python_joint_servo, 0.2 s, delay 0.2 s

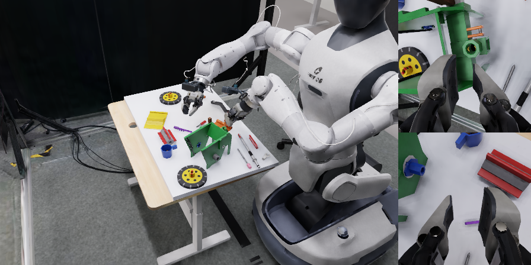R joints -135 -9 115 -97 -19 -30 17, 441 -395 131, 65 50 -57, 57 -82 -6, 27. L joints 33 -102 -6 -89 58 9 -77, 317 -233 156, 41 -39 -82, -91 -15 -38, 14. Camera 880 695 971, -32 -71 -63, -91 41 0
right.servo_j([-2.359, -0.163, 2.003, -1.687, -0.336, -0.522, 0.303])
right.gripper.move(0.027)
left.servo_j([0.576, -1.786, -0.110, -1.559, 1.005, 0.160, -1.347])
left.gripper.move(0.014)

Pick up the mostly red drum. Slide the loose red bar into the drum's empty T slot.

right.servo_j([-2.427, 0.216, 1.909, -1.554, -0.333, -0.567, 0.176])
right.gripper.move(0.020)
left.servo_j([0.526, -1.747, -0.214, -1.615, 0.675, -0.005, -1.387])
left.gripper.move(0.013)
